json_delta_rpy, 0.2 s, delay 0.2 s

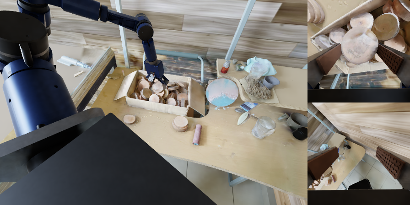R 325 -510 480, 77 -1 -64, -35 -84 -40, 75. L 478 421 142, 21 -7 -98, -12 99 -10, 71. Base. Head 42 50. Camera 8 42 720, 48 43 -77, 67 -74 0

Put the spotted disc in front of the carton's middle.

{"left": {"position": {"x": -36.3, "y": -21.3, "z": -26.8}, "rotation": {"roll": -1.8, "pitch": 9.1, "yaw": 7.6}, "grip": 0.74}}
